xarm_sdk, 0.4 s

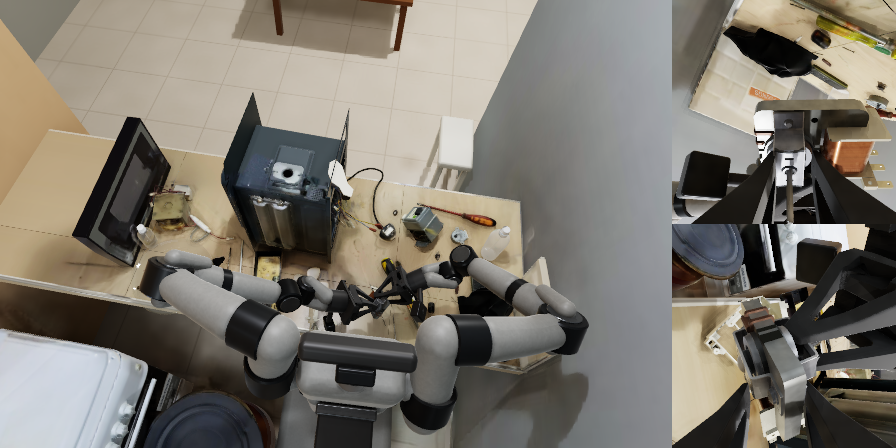R 231 -76 169, -32 81 -49, 18 56 81, 31. L 203 -52 182, 14 -87 -47, 82 37 -43, 20. Camera -123 33 1242, 46 3 -89, 9 -100 2
right.set_servo_cartesian([231.0, -75.9, 169.4, 121.2, -18.8, -169.6])
right.set_gripper_position(295)
left.set_servo_cartesian([203.3, -52.1, 181.6, -137.8, 50.3, 149.0])
left.set_gripper_position(193)

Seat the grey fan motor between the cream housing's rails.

right.set_gripper_position(0)
left.set_servo_cartesian([201.0, -51.9, 182.1, -137.0, 49.8, 149.5])
left.set_gripper_position(0)
